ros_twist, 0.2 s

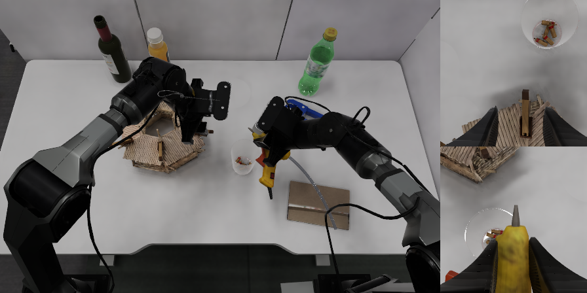R 335 -105 173, 33 52 -79, 87 -49 3, 23. L 368 29 178, 12 -28 -95, -98 14 -17, 37. Camera -5 -8 859, 42 0 -91, 1 -100 0

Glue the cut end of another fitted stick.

right_twist: {linear: {x: 0.000, y: 0.000, z: 0.000}, angular: {x: 0.00, y: 0.00, z: 0.00}}
right_gripper: {position: 0.000}
left_twist: {linear: {x: -0.001, y: -0.002, z: -0.001}, angular: {x: 0.00, y: 0.00, z: 0.00}}
left_gripper: {position: 0.037}
